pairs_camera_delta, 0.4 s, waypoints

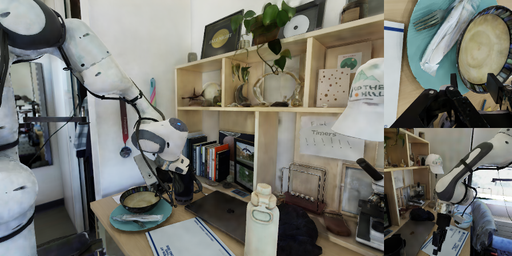R -154 261 783, -32 80 51, -53 -59 60, 43. Camera 502, -1 -99 -13

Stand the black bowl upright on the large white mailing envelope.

position x=-28 y=+87 z=+50 rotation rx=+1.5 ry=+0.0 rz=-0.3 grip=+1
